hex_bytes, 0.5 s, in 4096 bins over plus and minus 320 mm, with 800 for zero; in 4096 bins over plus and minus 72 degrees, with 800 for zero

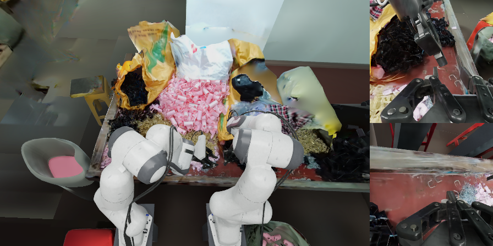R 274 1167 446, -44 78 -45, -90 -42 15, 0. L 211 1127 446, 87 50 -7, -6 -2 -100, 43. Camera 1241, 2 84 54, 100 -2 0

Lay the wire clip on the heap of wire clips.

8038187EA7E18027BCFFF7FE8038507FE7FC80583B
